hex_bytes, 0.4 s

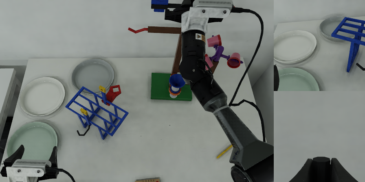R 147 427 540, 8 -23 97, 100 -2 -9, 16. L -287 700 201, 1 33 95, 100 6 -3, 88. Camera 912, 0 87 50, 100 0 0

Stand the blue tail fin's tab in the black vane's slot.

7E77F77F3823806833FD87FB7CC7ED83780C782008
